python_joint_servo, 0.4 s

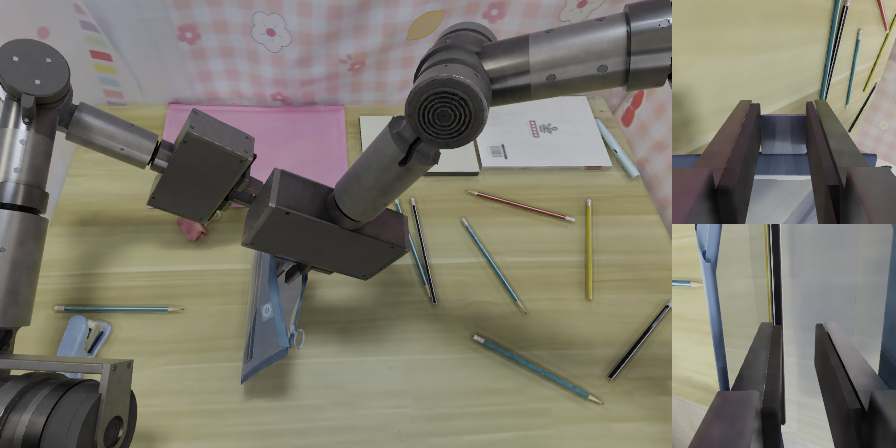R joints -13 102 153 59 -74 38 69, 408 129 118, -3 46 -89, -10 -89 -45, 12. L joints -121 -99 91 -77 -48 102 -25, 533 148 85, -7 -81 -58, 15 -58 80, 16. Camera 212 81 586, 49 -4 -87, -4 -100 2
right.servo_j([-0.229, 1.774, 2.677, 1.035, -1.297, 0.664, 1.208])
right.gripper.move(0.012)
left.servo_j([-2.105, -1.732, 1.592, -1.336, -0.845, 1.772, -0.442])
left.gripper.move(0.016)

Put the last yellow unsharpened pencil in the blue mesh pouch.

right.servo_j([-0.077, 1.706, 2.658, 1.049, -1.172, 0.726, 1.138])
right.gripper.move(0.011)
left.gripper.move(0.000)
